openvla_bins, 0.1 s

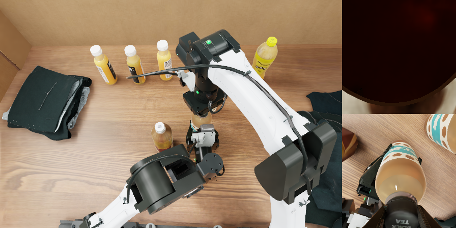R 94 -11 624, 7 45 89, 85 -49 18, 29. L 100 33 744, -5 -87 49, 100 -7 -1, 59. Camera 752, -6 -44 -89

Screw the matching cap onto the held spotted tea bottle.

127 128 128 130 141 153 51 128 128 128 128 127 128 155
